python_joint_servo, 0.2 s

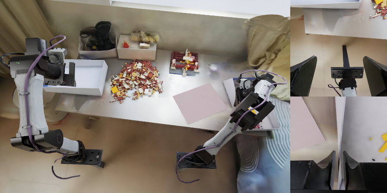R joints -42 125 104 -62 -13 -44, 323 -583 50, 22 9 -97, 6 -100 -8, 14. L joints 10 85 110 -87 5 10, 275 349 304, 47 0 -88, -3 -100 -1, 87. Camera -122 -21 932, 48 0 -88, 3 -100 2
right.servo_j([-0.733, 2.182, 1.807, -1.087, -0.223, -0.772])
right.gripper.move(0.014)
left.servo_j([0.175, 1.491, 1.927, -1.524, 0.082, 0.179])
left.gripper.move(0.087)

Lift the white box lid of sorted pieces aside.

right.servo_j([-0.742, 2.199, 1.809, -1.087, -0.231, -0.763])
right.gripper.move(0.043)
